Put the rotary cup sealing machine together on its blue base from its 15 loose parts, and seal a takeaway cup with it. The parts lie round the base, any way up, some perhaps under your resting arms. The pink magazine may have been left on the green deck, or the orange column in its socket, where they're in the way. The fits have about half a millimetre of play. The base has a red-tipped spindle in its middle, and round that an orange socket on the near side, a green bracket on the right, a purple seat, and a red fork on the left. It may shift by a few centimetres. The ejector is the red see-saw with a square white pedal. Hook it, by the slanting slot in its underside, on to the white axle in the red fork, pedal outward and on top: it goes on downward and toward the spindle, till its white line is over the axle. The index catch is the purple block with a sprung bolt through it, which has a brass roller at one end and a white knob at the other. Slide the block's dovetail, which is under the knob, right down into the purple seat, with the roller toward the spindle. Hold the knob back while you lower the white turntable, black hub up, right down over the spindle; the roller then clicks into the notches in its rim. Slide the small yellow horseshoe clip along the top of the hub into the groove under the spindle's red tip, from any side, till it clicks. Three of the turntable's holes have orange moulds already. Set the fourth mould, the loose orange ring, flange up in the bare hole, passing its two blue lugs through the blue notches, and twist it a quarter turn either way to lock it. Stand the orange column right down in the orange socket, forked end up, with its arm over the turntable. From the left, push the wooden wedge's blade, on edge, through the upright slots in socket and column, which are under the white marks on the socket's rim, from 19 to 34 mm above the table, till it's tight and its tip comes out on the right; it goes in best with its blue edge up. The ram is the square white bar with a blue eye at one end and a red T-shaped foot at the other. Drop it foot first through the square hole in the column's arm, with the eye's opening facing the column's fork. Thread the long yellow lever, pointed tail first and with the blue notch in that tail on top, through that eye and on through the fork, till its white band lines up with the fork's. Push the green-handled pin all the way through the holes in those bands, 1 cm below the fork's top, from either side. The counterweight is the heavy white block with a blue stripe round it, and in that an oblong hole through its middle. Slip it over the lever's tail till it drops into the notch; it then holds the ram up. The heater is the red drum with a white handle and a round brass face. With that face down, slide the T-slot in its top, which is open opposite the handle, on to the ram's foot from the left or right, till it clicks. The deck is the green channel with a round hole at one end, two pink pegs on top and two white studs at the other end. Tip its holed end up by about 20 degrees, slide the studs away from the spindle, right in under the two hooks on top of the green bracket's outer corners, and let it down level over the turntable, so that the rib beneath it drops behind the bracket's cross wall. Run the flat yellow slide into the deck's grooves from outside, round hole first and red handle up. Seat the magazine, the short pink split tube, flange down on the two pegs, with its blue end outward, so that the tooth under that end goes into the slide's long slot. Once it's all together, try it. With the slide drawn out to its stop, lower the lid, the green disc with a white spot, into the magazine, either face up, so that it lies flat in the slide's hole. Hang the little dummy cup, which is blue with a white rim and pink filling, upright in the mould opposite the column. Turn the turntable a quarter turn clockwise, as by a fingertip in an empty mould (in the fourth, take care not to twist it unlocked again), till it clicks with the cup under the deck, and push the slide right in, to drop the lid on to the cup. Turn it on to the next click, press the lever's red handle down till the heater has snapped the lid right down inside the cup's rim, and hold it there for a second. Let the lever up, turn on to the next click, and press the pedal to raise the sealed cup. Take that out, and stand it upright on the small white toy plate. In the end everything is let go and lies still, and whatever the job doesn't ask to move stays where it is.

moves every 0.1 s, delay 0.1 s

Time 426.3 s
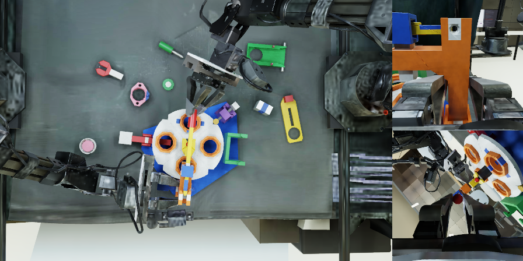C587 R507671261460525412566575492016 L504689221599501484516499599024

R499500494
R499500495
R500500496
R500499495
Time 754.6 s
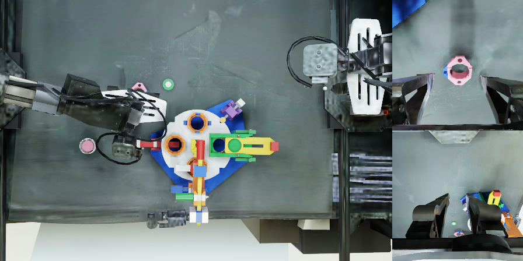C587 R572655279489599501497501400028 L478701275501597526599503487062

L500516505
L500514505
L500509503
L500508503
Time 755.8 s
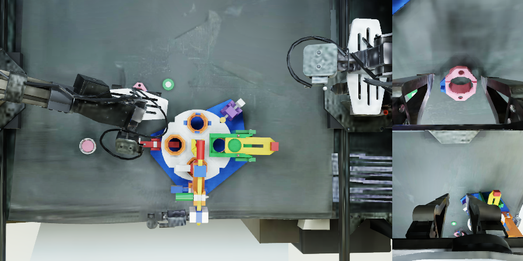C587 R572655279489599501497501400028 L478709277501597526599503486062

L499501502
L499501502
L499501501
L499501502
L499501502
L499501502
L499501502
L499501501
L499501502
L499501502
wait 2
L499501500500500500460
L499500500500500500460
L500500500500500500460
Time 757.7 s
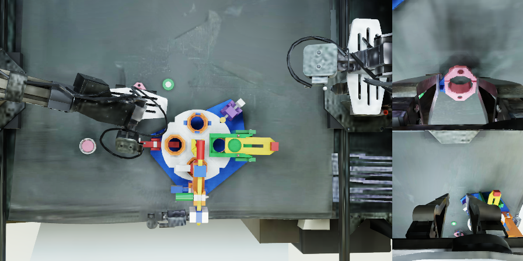C587 R572655279489599501497501400028 L478709278501597526599503487043

L501499499
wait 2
R496504513507503500500 L500486500
R492508527514507500500 L498473500499499501490
R488509535518509500500 L497473499495495503490
R488510536520508500500 L498478498491491505490
R487508537521508501505 L497488497488488507490
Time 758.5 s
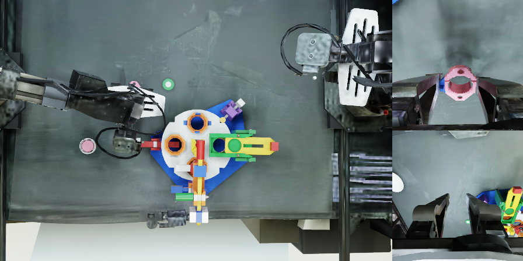C587 R569656288489598518489516402028 L475705278494597524599508491043

R487506536522506502505 L497492496486488507490
R486503535522505503505 L498495494484488508490
R485500534522504504500 L498497492483488508490
R483497533522503504500 L500495490482488508490
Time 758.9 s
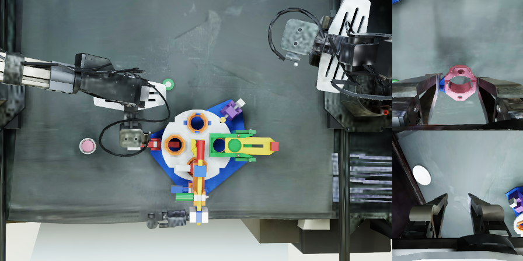C587 R563656302487588546479542412034 L472703277479598503598521506043

R482495532522502505500 L502493488482489507490
R479493529522500506505 L504491488481490506490
R478490527522499507505 L506490487480490505490
R476488523522497507505 L510487488479490504490
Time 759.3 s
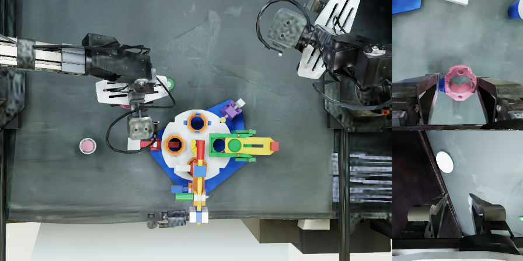C587 R556653312482573566473561426039 L471702274471593479594532514043

R474487520522496508500 L512485489479491503490
R473485516521494508500 L514482489478491502490
R471484513521492508500 L515479489478492500490
R470484508520490508500 L517477491478492499490
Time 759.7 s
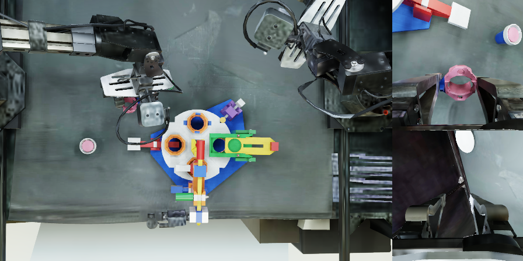C587 R548649318474555579471574439041 L473699271470585456590540516043

R468484504519489508500 L518475492477492498490
R467484498519488508506 L520473495477493496490
R467484494518487508506 L521472497477493495490
R466486489517485508506 L522469500478493494490
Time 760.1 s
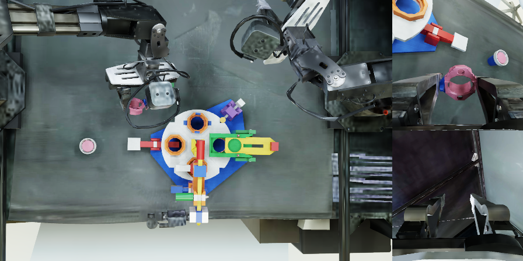C587 R537644319459534585470583452045 L478692270476570433588545515043

R466487486516483507500 L523468502478493492490
R466489480514482506500 L522466506478494491490
R467491476514481506500 L523465508478494490490
R468494471513481505500 L522463511478494489490
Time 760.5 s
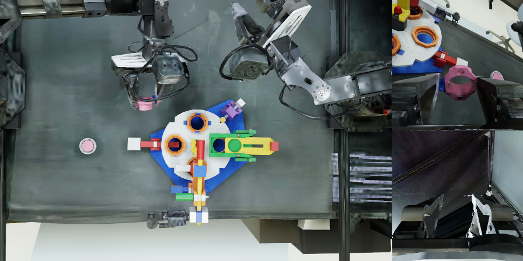C587 R523640312438514578472588462049 L485682272487549414590543511043

R470497469512480504500 L521462513479493487490
R481498478507486503500 L515472509486496490490
R483500477507486502506 L514473512487496490490
R481502471507484502506 L515469513485496488490
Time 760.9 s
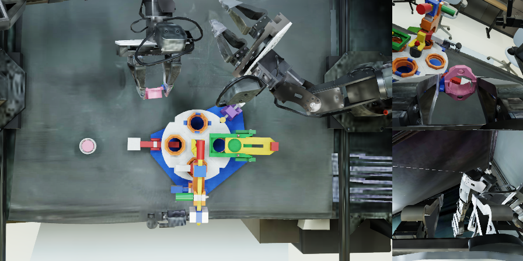C587 R514640304425504565476591466051 L490674275497532405592537510043

R485502475506487502500 L512474512488496489490
R486504472505486501500 L511472516488495488490
R485507469506484500500 L512468517486495487490
R488506473505486500500 L510472515489496488490
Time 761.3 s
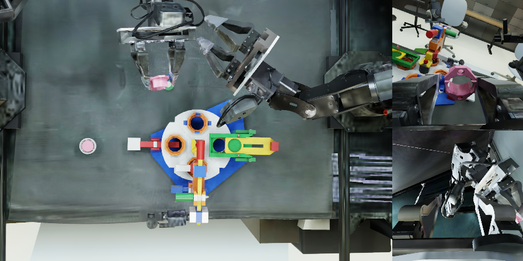C587 R509641296416501554481593468054 L493667280505519402595530510043

R490509473504487500500 L509473518489496488490
R492510475503488500500 L508473517490497487490
R493511475503488500500 L508473517490496487490
R496507482502492500500 L506479513493497490490
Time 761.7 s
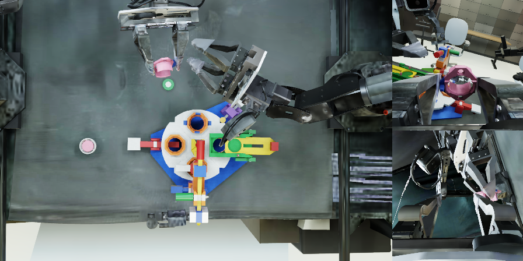C587 R505645287408500540487594470054 L496660286511505401597522512043

R499508489501495500505 L503485506496498493490
R501509493501497501505 L502490502499500495490
R502510494 L502492500500500496490
R502508495500498501500 L502493500500500496490
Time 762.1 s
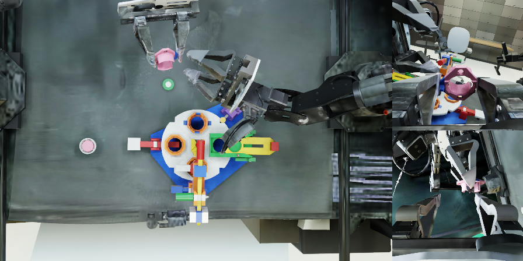C587 R503650284406500535490595471058 L496658288513500401597518513043

R502506495 L502493500500500496490
R502506496 L502492500500500496490
R503505496500498502500 L502493500500500496490
R503506496 L502493500500500496490
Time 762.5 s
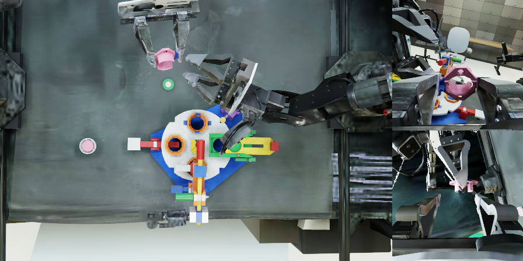C587 R503653283406501534490595471058 L496658288513500401597518513043

R503503497 L502492500500500496490
R503500498 L502492500500500496490
R503498498 L502492500500500496490
R503497499 L502493500500500496490
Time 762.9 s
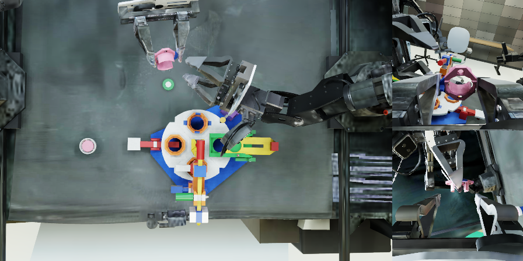C587 R503654282406500533490595472059 L496658288513500401597518513043

R503498498 L502493500500500496490
R503497499 L501494500500500497490
R503497499 L501494500
R503498499 L501494500
R503497499 L501494500
R503497499 L501494500
R503496499 L501495500
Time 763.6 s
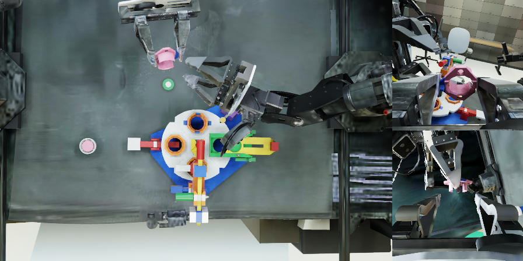C587 R503654282405500533491595472059 L497657288513500401598517513043

R503497499 L501495500
R503497499 L500496500
R503497499 L500495499
R503497498 L500496499
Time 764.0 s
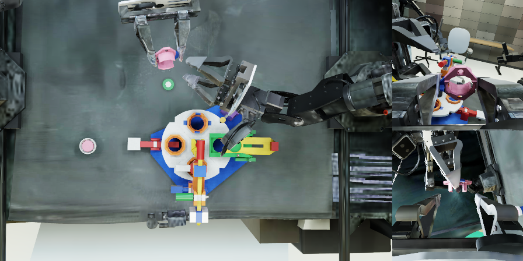C587 R503654282406500533490595472059 L497657288513500401598517513043

R503497499 L500496499
R503496498 L500496499
R502496499 L500496499
R502496499 L500496499
R502496499 L500496499
R502496499 L500497499
R502496499 L500497499
R502497498 L500497499
R502498499 L500497499
R502497499 L500497499
R502498499 L499498499
R502498499
R502497499 L500497499
R502497499 L500497499
R502497499 L499498499
R502497499 L499498499
R502498499
R501498499
hold
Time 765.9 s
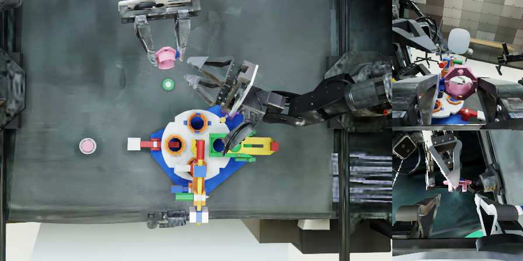C587 R503654282405499533490595471059 L497656288514500401598516513043

hold
hold
R494499502
R487500505
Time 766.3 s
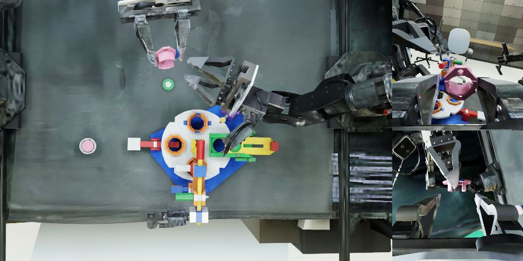C587 R503654282405499532489595471059 L497656288514500401598515513043

R483500506501500500500
R482499508
R484498507
R489499505
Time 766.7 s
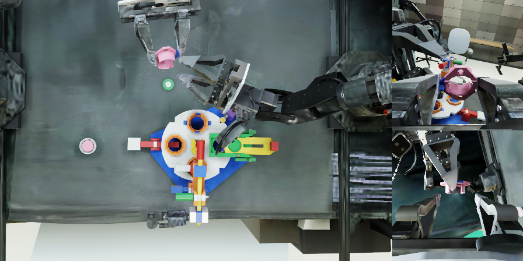C587 R499654283405499531490596472059 L497656288514500401598515513043

R490499505
R490498506
R489498507500501501500
R488498507
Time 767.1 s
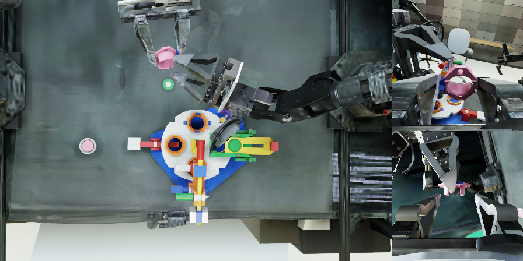C587 R497654284405499531490596472059 L497656288514500401598515513043

R489498506
R492498505
R495498504
R496497503
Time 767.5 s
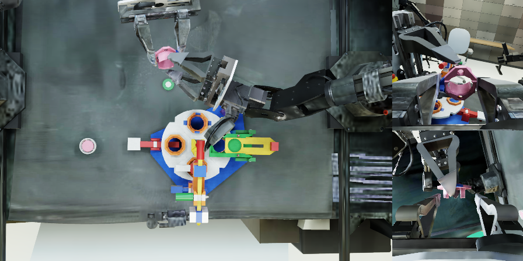C587 R495654284405499531490596473059 L497656288514500401598515513043

R496497503
R496497503
R497497503
R496497503
R496497503
R497497503
R497498504
R497497503
R497497503
R497497503
R497497503
R497497503
R498498504
R498500503
R499500502
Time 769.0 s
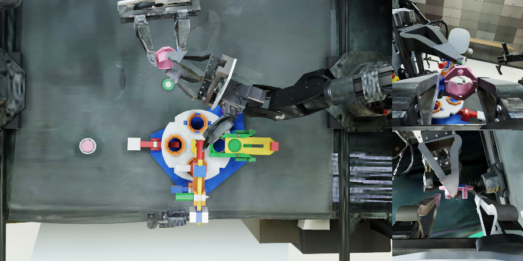C587 R494654285405498532489595472059 L497656288513500401598515513043

R499500500
hold
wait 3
R500500500501500500460
R500500500501500500460
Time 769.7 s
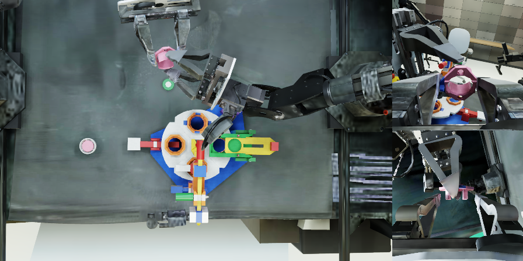C587 R494654285405498532489595472046 L497656288513500401598515513043

R500500500501500500460
R500501500501500500464
R500501500501500500464
R500501500500500500464
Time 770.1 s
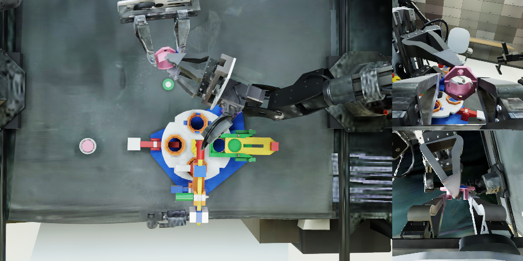C587 R494653285405498532489595472037 L496656288513500401598515513043

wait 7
L501499500499500500517
L501500501500500500517
L501500501500500500515
hold
R501498500 L500502500
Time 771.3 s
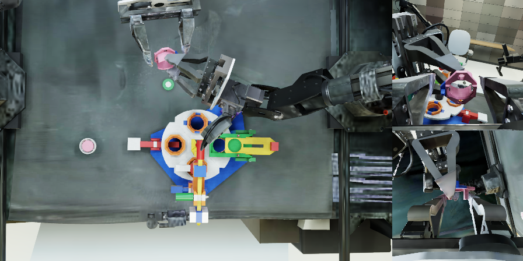C587 R494654285405498532489596473037 L497655288514499401598515514058

R501498500 L500502500
R501498500 L499502500
R501498500 L499503499
L499502500
L499502500
L499502500
L499503500
L499502500
L499502500
L499502500
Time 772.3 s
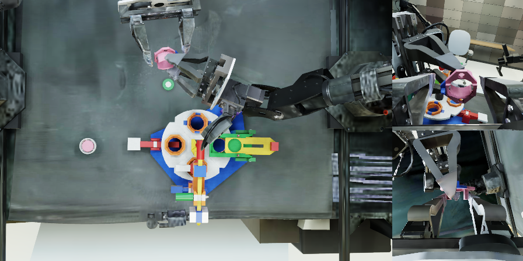C587 R494654285405498532489595472037 L497655288514499401598515514059

L499502500
L499502500
L499502500
L500503500
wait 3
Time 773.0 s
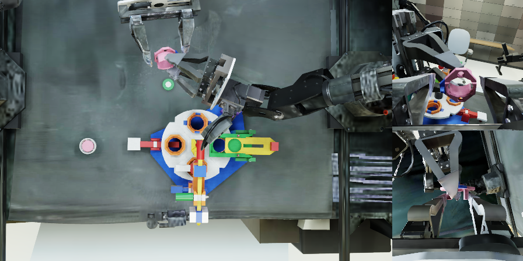C587 R494654285405498532489595472037 L497656288514500401598515513059

R506504492493499500490 L498500515
R512507484485499499490 L495500530
R510506485488499499490 L495503529
R512508481486498498490 L495497531
R514511481483499498490 L496490530
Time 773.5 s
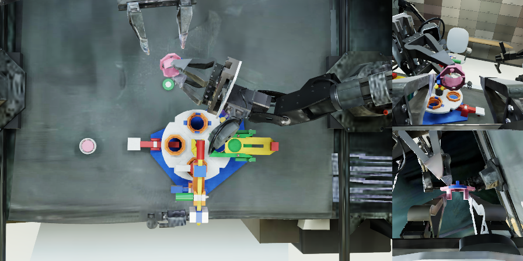C587 R497655281405503532489590458037 L495654296513500401598514513059

R517511478480499498490 L497477522500499502500
R517512476480498498490 L498468514
R513510482486499498490 L499473508
R514512483486499497490 L496472497503501503500
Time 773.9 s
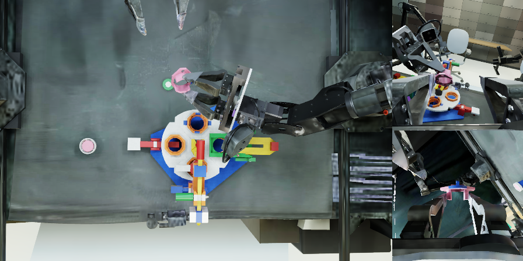C587 R502658275405511530490579440037 L495647301513501401598518513059

R517513480482499496490 L494472490505501507500
R521515476479499496490 L490478480508502511500
R522515475479499496490 L488488472510503514500
R522517474479499495490 L486496468511503517500
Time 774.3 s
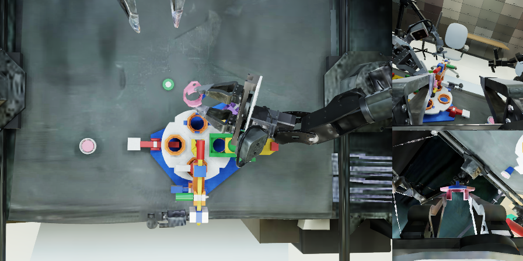C587 R509661268406521525492561421037 L492639296510510401595529513059

R523517475479499494490 L485502468512502519500
R524517475479499494490 L483503470512501518500
R525517476479499494490 L481505472513500518500
R525518475480499493490 L479506473513500518500
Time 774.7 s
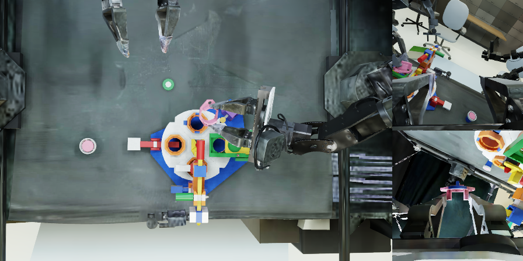C587 R517665262407531519494541409037 L487639287505525403588545516059

R525518476480499493490 L478506475514499518500
R526518476480499492490 L477508477514498517500
R527517475481499492490 L476509478514498516500
R525518477483499492490 L475510480515497516500
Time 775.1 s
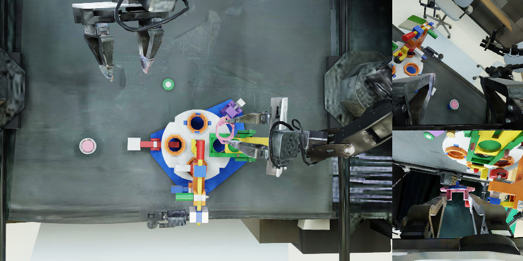C587 R526671253410542509496512401037 L478640278498544410574561528059

R523519480486499493490 L473510481515497516500
R515520486492499495490 L473511484516496515500
R509520490497498497490 L472512485516495514500
R504515495 L471513488517494513500
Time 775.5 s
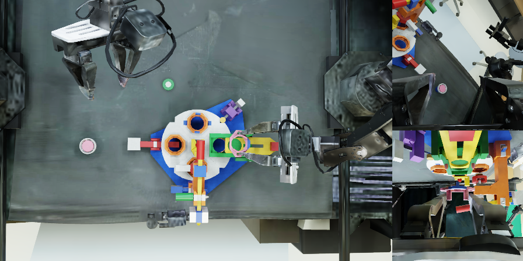C587 R532675249412547503495497400037 L470642272494558419562566542059

R502510496502498498490 L471514490517493513500
R501507498503498498490 L471514493518492512500
R501506498503499499490 L471515495518492511500
R501506498503498499490 L471515498518491509500
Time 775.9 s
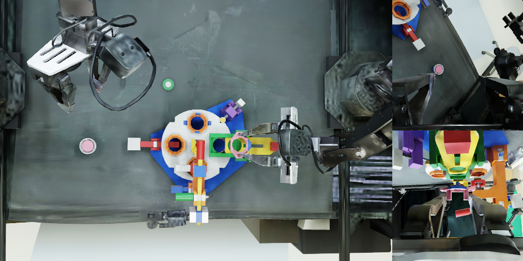C587 R533677248412548502495496400037 L459644269492573433548562562059

R500505498503498499490 L471516499518491508500
R500505498 L471517503519490507500
R500505498 L471517505519490507500
R500505498 L473517507519489505500
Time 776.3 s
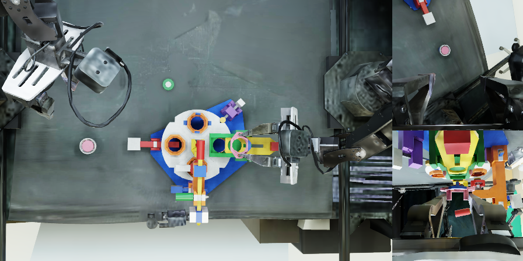C587 R533677248412548502496497400037 L447647269493588452533547582059

R500505499 L474517509518488504500
R500505498 L475517512518488502500
R501505498 L476517514518488501500
R500503499 L485515510512492501500
